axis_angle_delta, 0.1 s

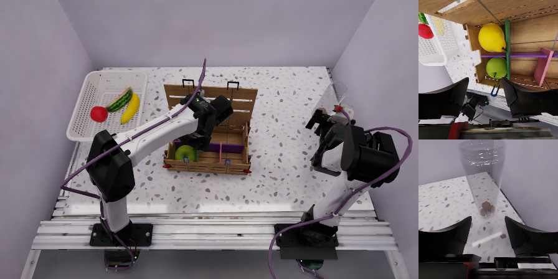R 419 -444 71, 94 -33 -13, -33 -94 -2, 86. L 279 103 145, 43 33 -84, -15 -89 -42, 86. Camera -118 14 850, 50 0 -87, 0 -100 0

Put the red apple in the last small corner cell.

right position: 0.0 0.0 0.0; rotation: 0.42 0.83 -0.38 0.1; gripper: 8.7
left position: 0.3 1.3 4.8; rotation: 0.57 0.72 -0.39 3.5; gripper: 8.5
